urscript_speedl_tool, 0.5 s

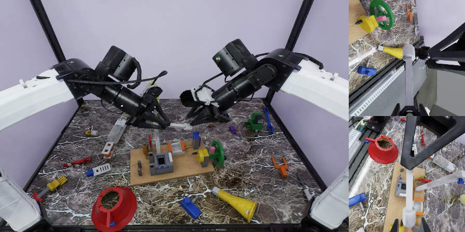R 49 342 385, -72 70 3, -25 -30 92, 23. L -33 340 363, 80 59 -11, 58 -80 -16, 21. Camera 653, -1 65 76, 100 1 0

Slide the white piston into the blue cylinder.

speedl(in_tool([0.000, 0.000, -0.001, 0.00, 0.00, 0.00]), a=5) # right
rq_move(192) # right
speedl(in_tool([0.000, 0.000, 0.000, 0.00, 0.00, 0.00]), a=5) # left
rq_move(229) # left
